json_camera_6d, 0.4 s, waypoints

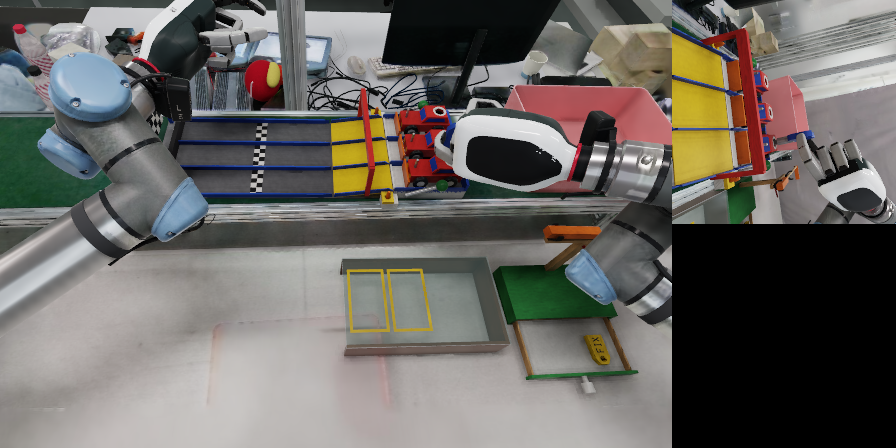R 237 -160 668, 6 -28 96, -99 -9 3, 63, tips -19 100 199, -16 177 199, -17 126 121, -38 126 106, -58 118 91. L -131 -346 625, 99 -15 -2, -12 -85 52, 51, tips 6 103 197, 3 168 198, 8 123 121, 30 123 107, 51 116 93. Camera 823, 5 -52 -85
{"right": {"position": [0.237, -0.160, 0.668], "rotation": [-0.081, 0.955, 0.286, -0.995, -0.094, 0.035], "gripper": 0.063, "thumb": [-0.019, 0.100, 0.199], "index": [-0.016, 0.177, 0.199], "middle": [-0.017, 0.126, 0.121], "ring": [-0.038, 0.126, 0.106], "little": [-0.058, 0.118, 0.091]}, "left": {"position": [-0.131, -0.346, 0.625], "rotation": [0.101, 0.510, 0.854, -0.120, -0.846, 0.519], "gripper": 0.051, "thumb": [0.006, 0.103, 0.197], "index": [0.003, 0.168, 0.198], "middle": [0.008, 0.123, 0.121], "ring": [0.030, 0.123, 0.107], "little": [0.051, 0.116, 0.093]}}

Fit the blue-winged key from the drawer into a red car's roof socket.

{"right": {"position": [0.236, -0.155, 0.668], "rotation": [-0.073, 0.945, 0.319, -0.995, -0.091, 0.040], "gripper": 0.015, "thumb": [-0.019, 0.101, 0.199], "index": [-0.016, 0.177, 0.199], "middle": [-0.017, 0.126, 0.121], "ring": [-0.038, 0.126, 0.106], "little": [-0.058, 0.118, 0.091]}, "left": {"position": [-0.131, -0.346, 0.625], "rotation": [0.101, 0.510, 0.854, -0.119, -0.846, 0.520], "gripper": 0.058, "thumb": [0.006, 0.104, 0.197], "index": [0.003, 0.167, 0.198], "middle": [0.008, 0.123, 0.121], "ring": [0.030, 0.123, 0.107], "little": [0.051, 0.116, 0.093]}}
